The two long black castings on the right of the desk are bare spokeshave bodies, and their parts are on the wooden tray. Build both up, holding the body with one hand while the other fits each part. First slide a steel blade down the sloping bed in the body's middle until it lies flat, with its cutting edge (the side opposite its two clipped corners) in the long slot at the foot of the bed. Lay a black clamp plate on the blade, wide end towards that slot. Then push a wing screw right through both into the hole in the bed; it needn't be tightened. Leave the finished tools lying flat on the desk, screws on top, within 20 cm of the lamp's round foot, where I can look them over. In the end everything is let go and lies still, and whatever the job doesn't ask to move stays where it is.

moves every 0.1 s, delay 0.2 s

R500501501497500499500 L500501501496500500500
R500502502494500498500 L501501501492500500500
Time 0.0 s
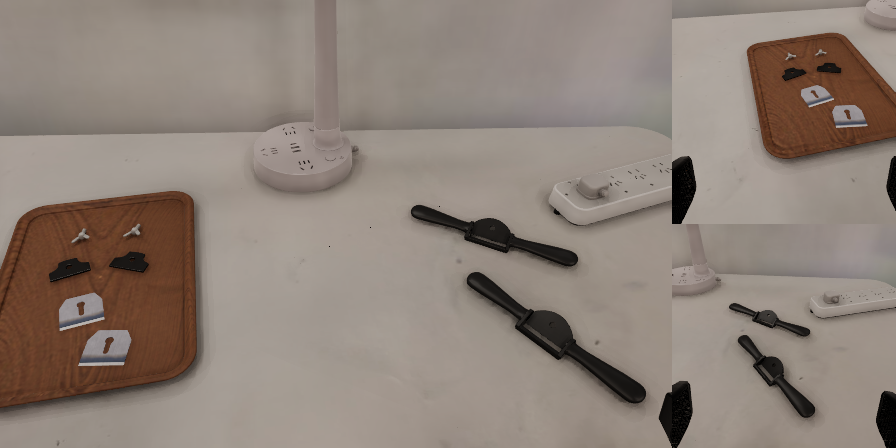C540 R563576295493528596600505506100 L422581295501540592600503497100

R500505506487499496500 L502501503486501499500
R500505509482499495500 L503500505483501499500
R499507512478498493492 L506502508479502497500
R500509514477497492492 L508504511477502497500
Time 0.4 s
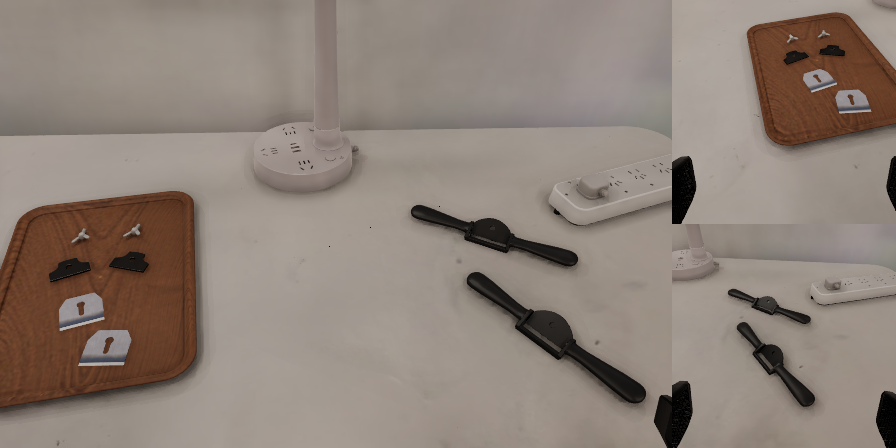C540 R563577295494537593600504505100 L421583295500550587600504497100

R499511516477495491491 L510506514476502497493
R499513518477494490495 L511507516476502497493
R499514520477492491491 L511509520475501498492
R499515522477492492493 L512511523475502499495
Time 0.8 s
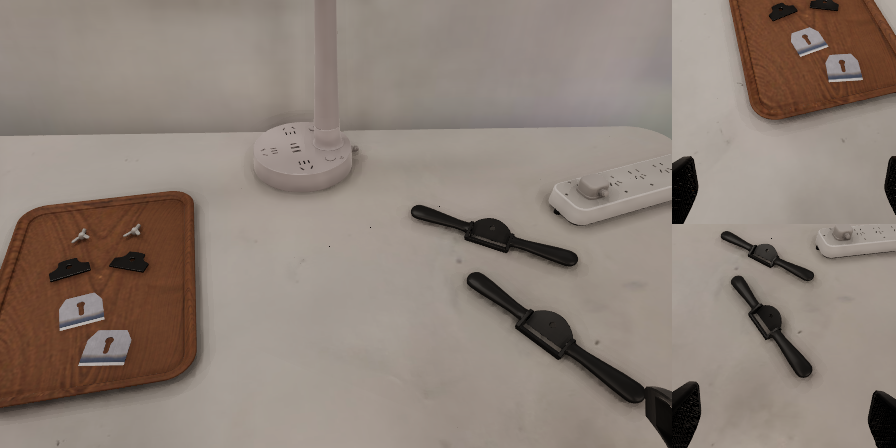C540 R563581300495560580600498508089 L424584298504570571600500494096

R499517525478490492490 L515514527475501499491
R498518527479489493493 L517516531475500499493
R499518526481488494488 L519517533477499500487
R498518525483488495491 L519517535479498500490
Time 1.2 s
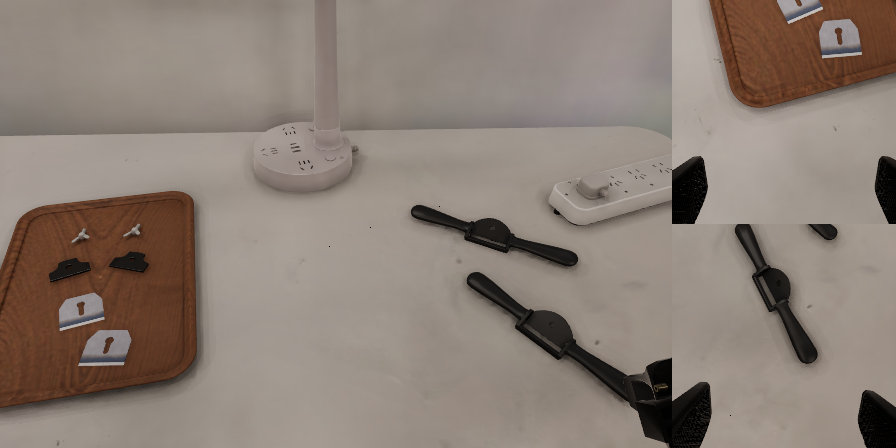C540 R563585306495577563598492517079 L426587305505586551600498492088

R499516522486490496495 L518517531482498501495
R499516522488489497489 L517517531485497501489
R499516522489489498489 L518518531486497501489
R498517524488488498494 L519518533486497502494
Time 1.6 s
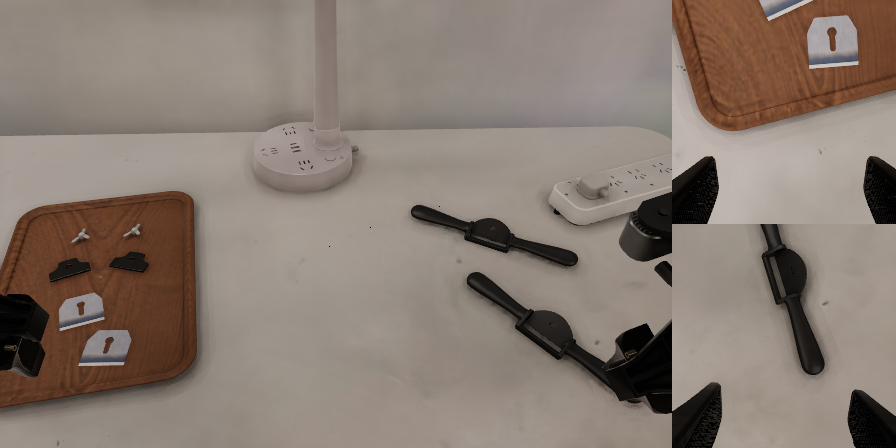C540 R562592315493590544594491533065 L433594317505596527600497494074

R499512517491491499500 L514513523490497501500
R499513517492491500484 L513515522492497501489
R499514518493490500484 L513516521493497501489
R498515519493490500492 L514517523493497502493
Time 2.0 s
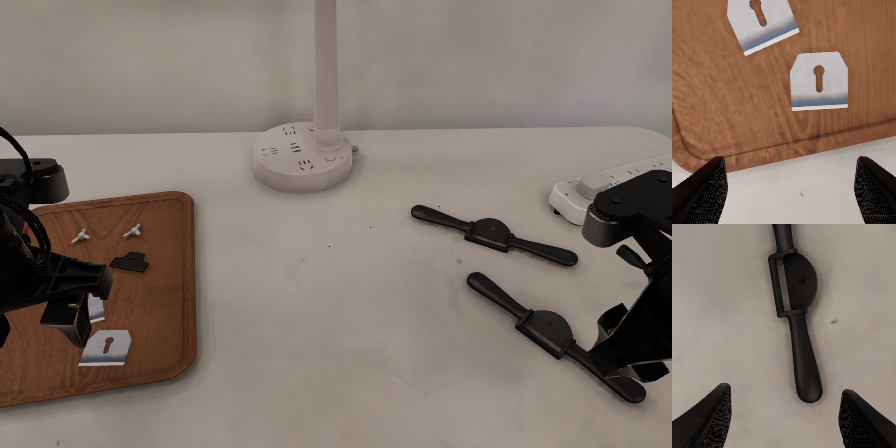C540 R562597322491594533589493544054 L437599328502599515600498497064

R499512515495491500500 L512514517495497501500
R499511512496493501500 L509514512496498501500
R499510511496494501500 L507513508497498501500
R499508510497494501500 L506513507497498501500
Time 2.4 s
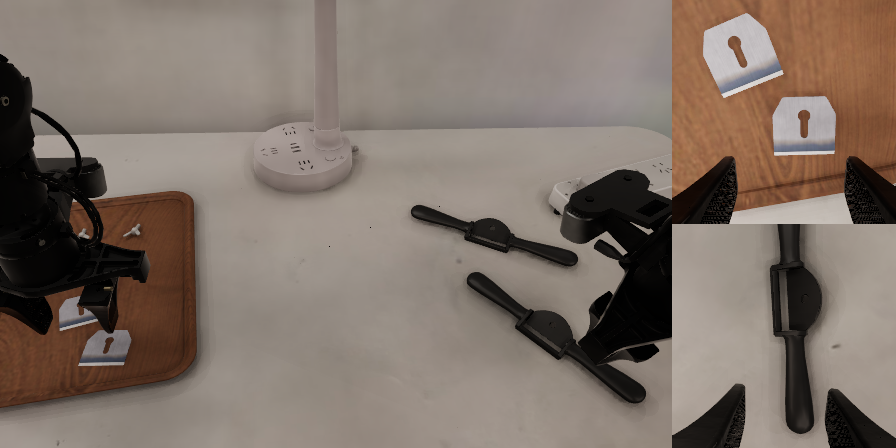C540 R562601328488596526584496554042 L441604335501600510600499500055

R499507508497495501500 L505511505497499501500
R500506507497496501500 L504509505
R500505505497497501500 L504507504
R500506505498497501500 L504507502
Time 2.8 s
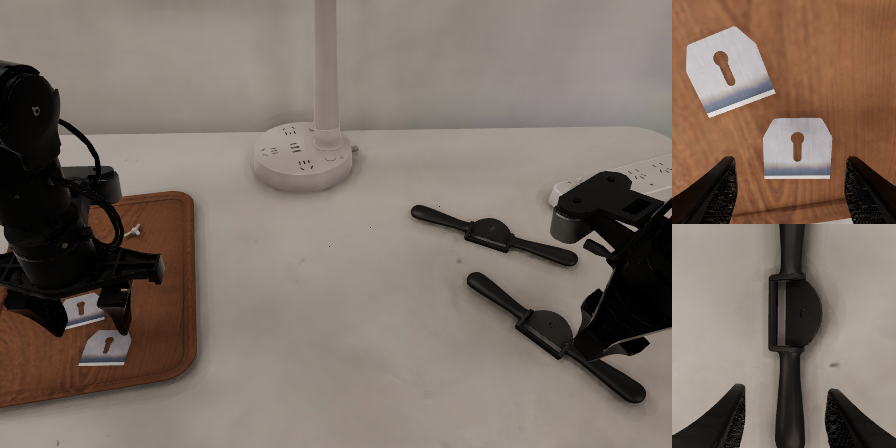C540 R561604331486596523581498559042 L442608338500600507600499502055

R499506505498497501500 L503508501
R499507504499497501500 L503509501
R499504503 L502506501
R500502502 L502504501
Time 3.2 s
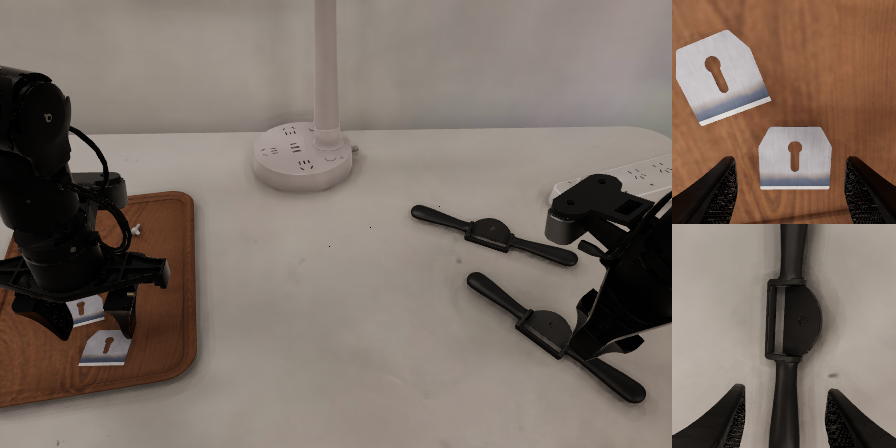C540 R561605332485597521579499561042 L443610338500600506600500501055

R500501502 L502502501
R501500502 L502502501
R501500502 L502502501
R501500502 L502502501
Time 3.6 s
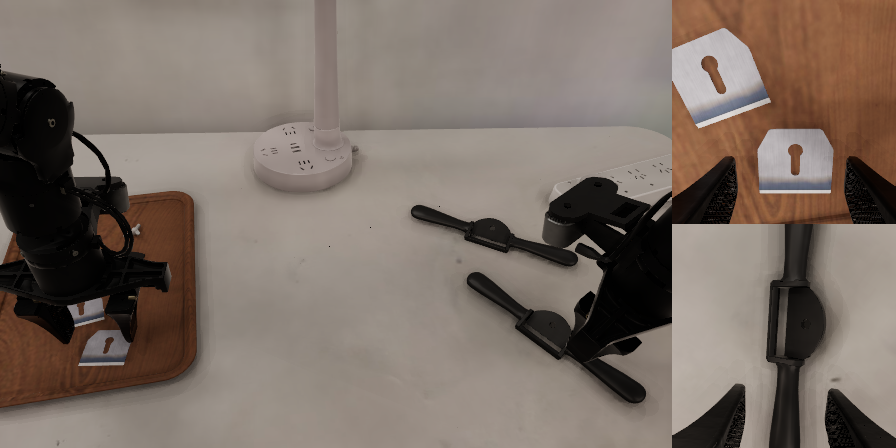C540 R561606332485597520578500562042 L443611338500600505600500502055

R500500502 L502501501
hold
hold
hold
hold
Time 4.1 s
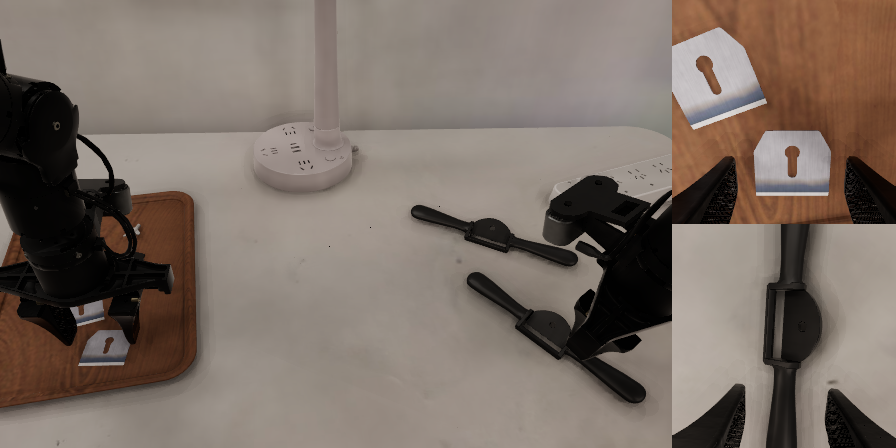C540 R561606333484597520578500562042 L443612338500600505600500502055

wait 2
R501507499
R501513499499501500500
R501512499
R501513498
R500512498
R500513498
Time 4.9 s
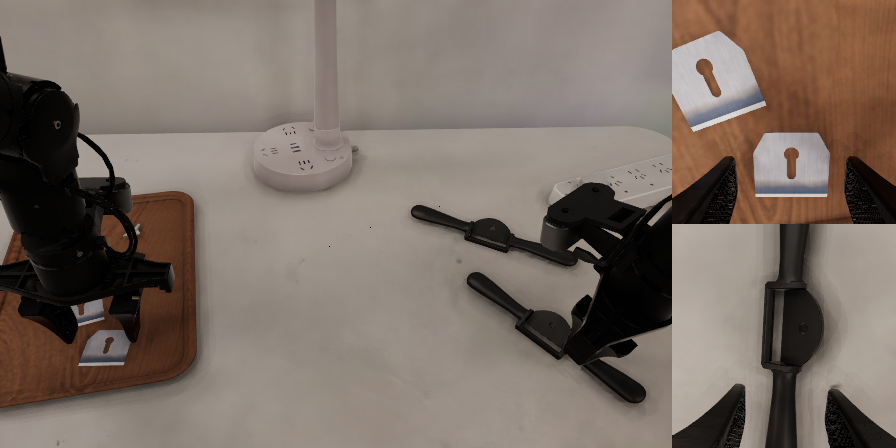C540 R561609333484597519578501562042 L444612338500600505600500502055

R500512498
R500512498
R499511498
R499510498
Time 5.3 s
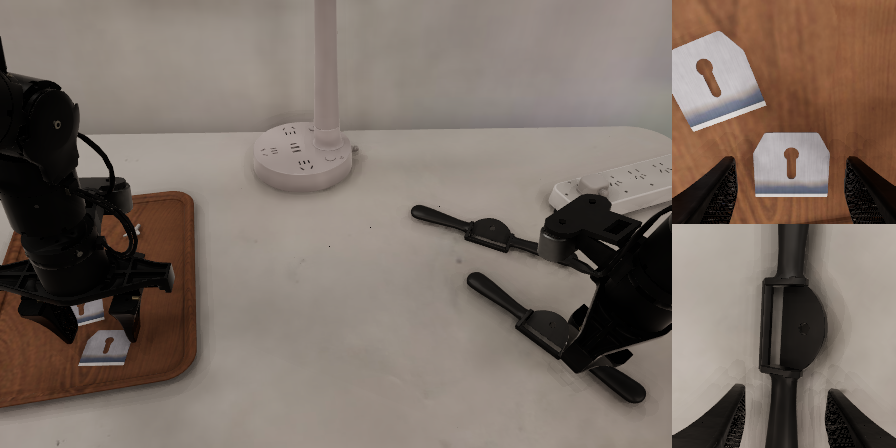C540 R561612333484597519579501562042 L444612338500600505600500502055

R499508498
R499506497
R499504497
R499503497
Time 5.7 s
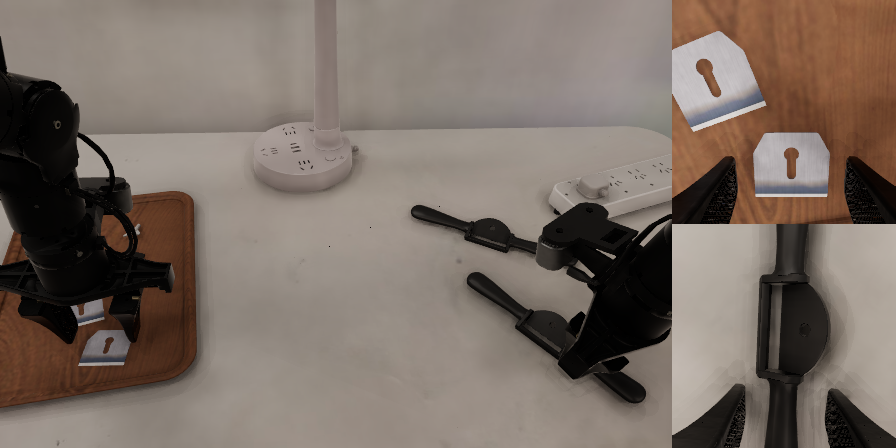C540 R561614333484597519579501561042 L444612338500600505600500502055

R499503497500499500494
R499503498500499500494
R499502498500499500488
R500501499500500500488
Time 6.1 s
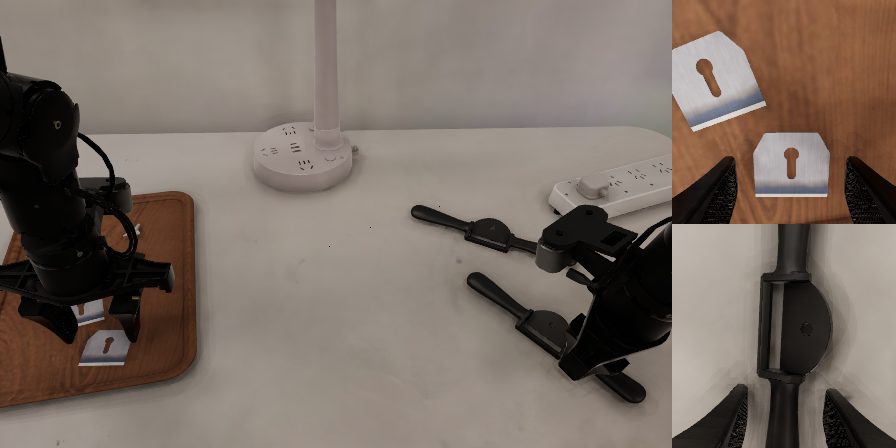C540 R561615333484597519579501562038 L444612338500600505600500502055

R500501499500500500488
R499500500500500500488
R499500500500500500488
R499500500500500500489
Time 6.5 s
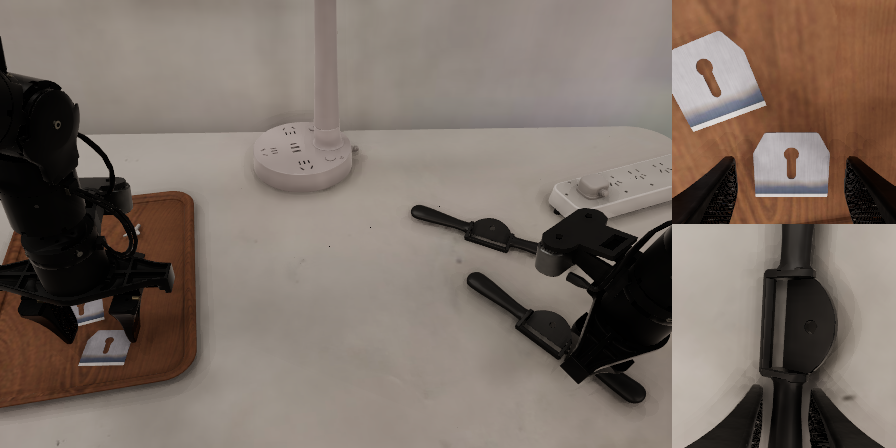C540 R561615333484597519579501562021 L444612338500600505600500502055

R500500500500500500491
R500500500500500500494
R500500500500500500495
R500500500500500500504
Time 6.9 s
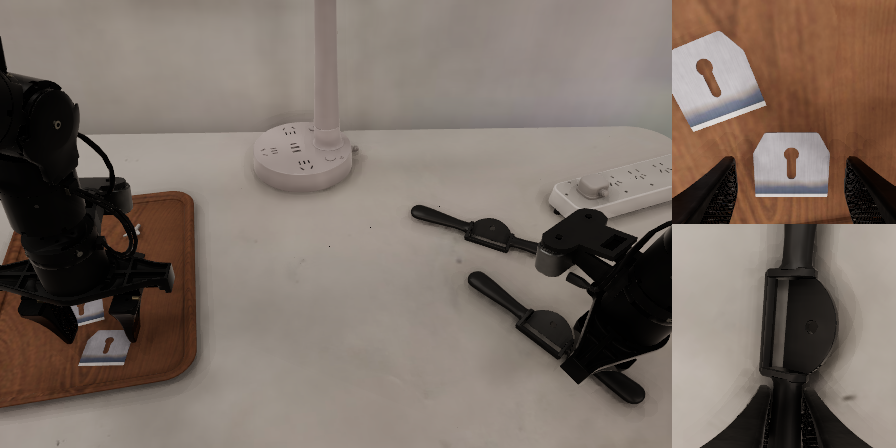C540 R561615333484597519579501562016 L444612338500600505600500502055

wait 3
R500492500
R500484501
R488479507499499500500
R476474515498497501500
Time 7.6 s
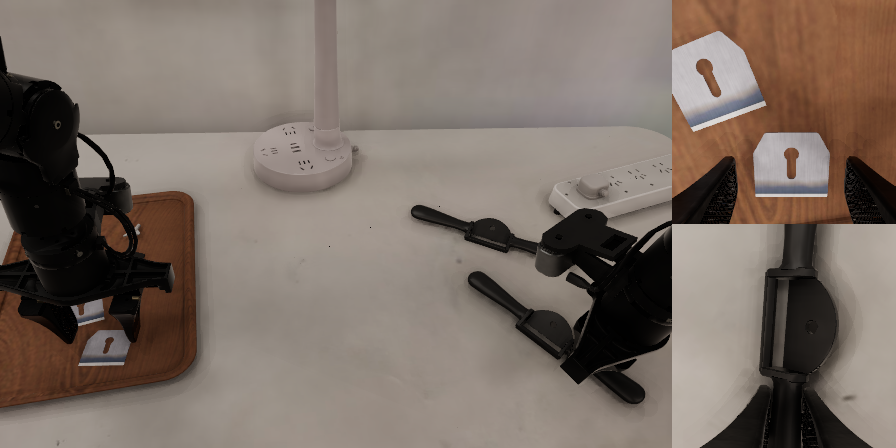C540 R561615333484597519579501562016 L444612338500600505600500502055

R474475518499497501500
R469482520499497500500
R467490520498497500500
R464494522498497500500
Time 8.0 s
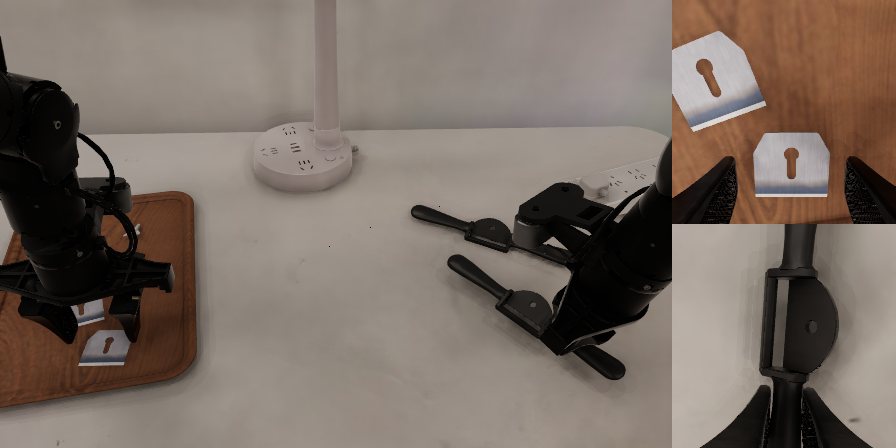C540 R555610336482597516577504564016 L444612338500600505600500502055

R462494522
R461493523499499499500
R462493523
R462493524
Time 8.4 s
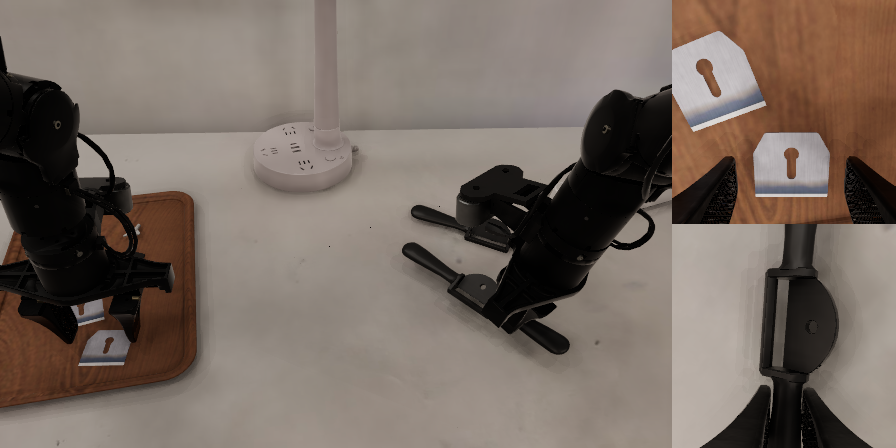C540 R543609342482598512575506566016 L444612338500600505600500502055

R462493524
R463492524
R462491524
R462491524502502499500
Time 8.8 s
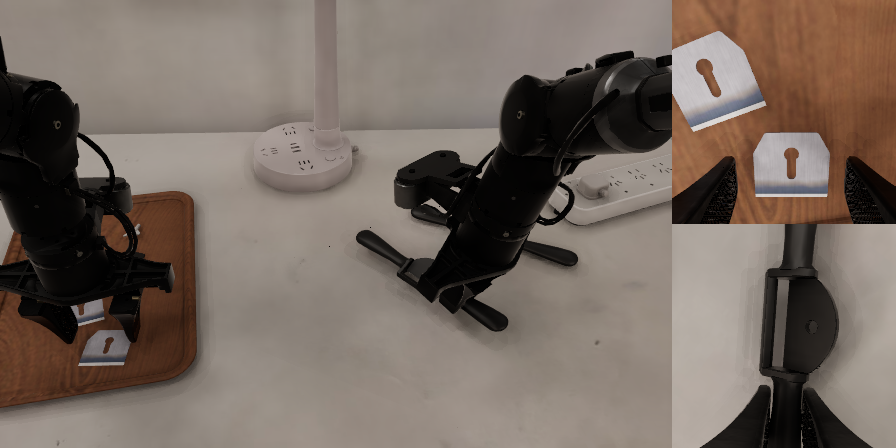C540 R530610349483598511575506566016 L444612338500600505600500502055

R462491523503503499500
R462492523504504500500
R463492524505504500500
R466492523505504500500
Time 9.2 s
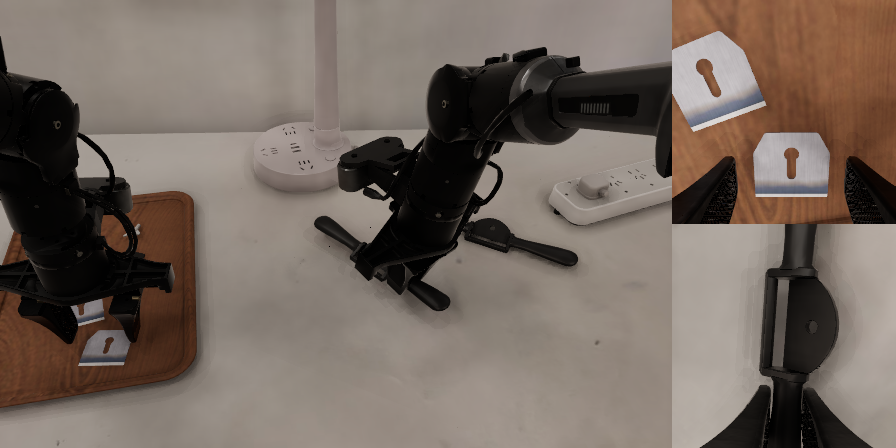C540 R517610356484598511576505565016 L444612338500600505600500502055

R477491517504503500500
R482492514504503501500
R483494513504502501500
R484495515504503501500
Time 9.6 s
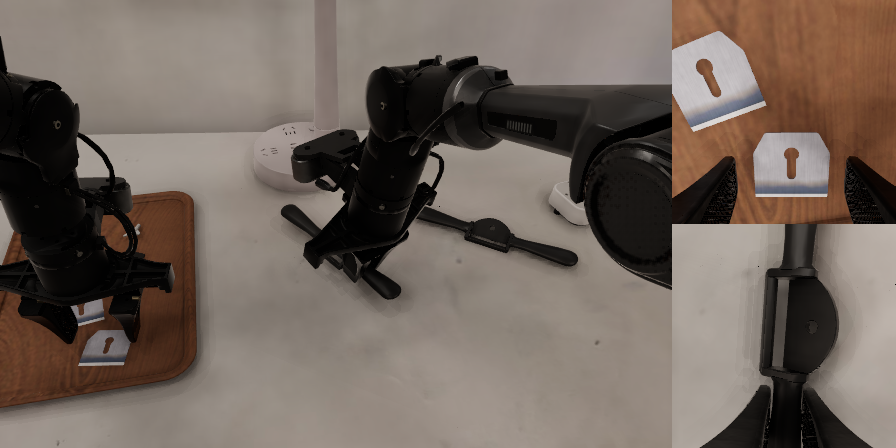C540 R507611361484598514578503563016 L444612338500600505600500502055

R485494514504502501500
R490492511504502500500
R493493507504501500500
R496495506503501500500
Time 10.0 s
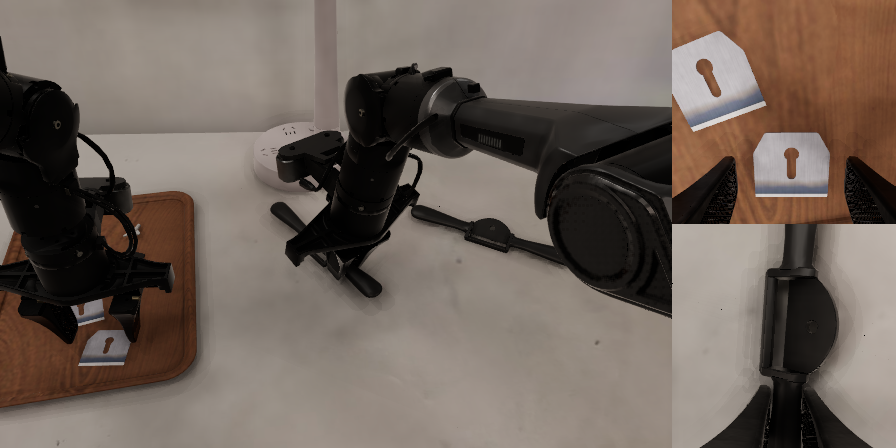C540 R502614364484597516579503561016 L444612338500600505600500502055

R498496507503500501500
R498498508504500501500
R497496507504500501500
R498498506503500501500
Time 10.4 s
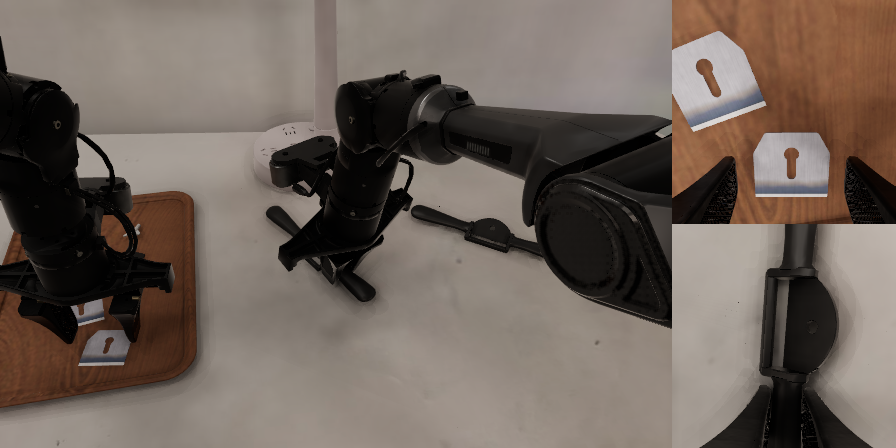C540 R501615364485598516580503560016 L444612338500600505600500502055

R499499505
R499499504
R500498503
R500498503
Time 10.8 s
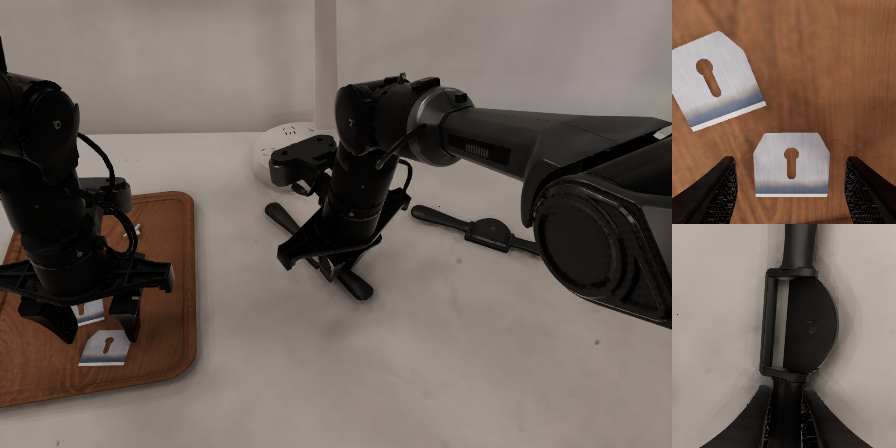C540 R501615365484597518580502560016 L444612338500600505600500502055

R500498502
R500498502
R500498502
R500498502
R500498501
R500498501
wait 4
R500499501501500500523
R500499501501500500523
R500499500500500500514
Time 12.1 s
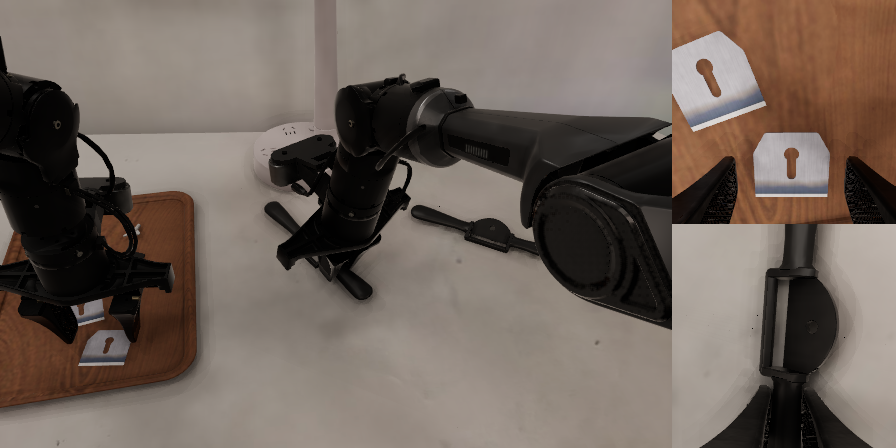C540 R500615366484597519580502560019 L444612338500600505600500502055

hold
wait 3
R502496498503501500500
R502491497506502500500
R504492497513502502500
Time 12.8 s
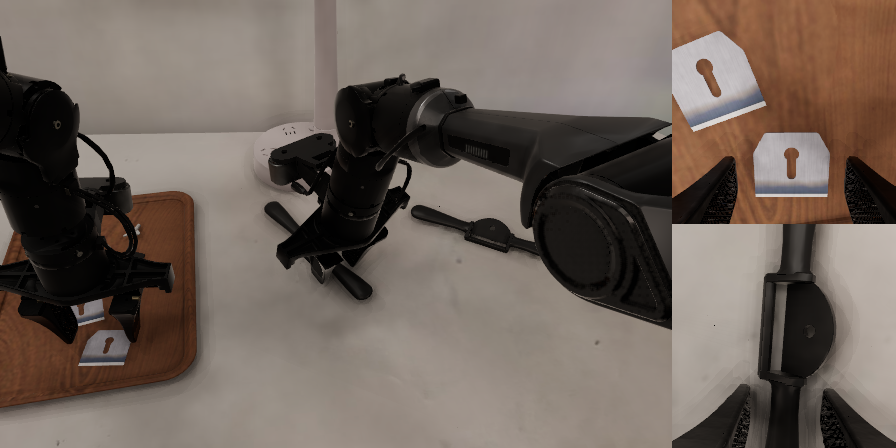C540 R501615366483597519580502560037 L444612338500600505600500502055

R504494498519503504500
R504497498523502507500
R504498499524501509500
R503497500524500512500
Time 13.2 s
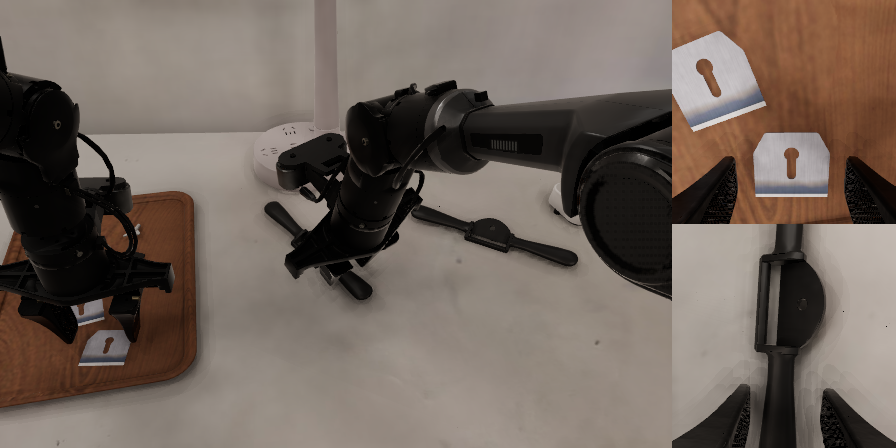C540 R503613363483593532581495559037 L443612338500600505600500502055

R503496500523499514500
R502495499521498517500
R502495499518498517500
R502494501513499514500
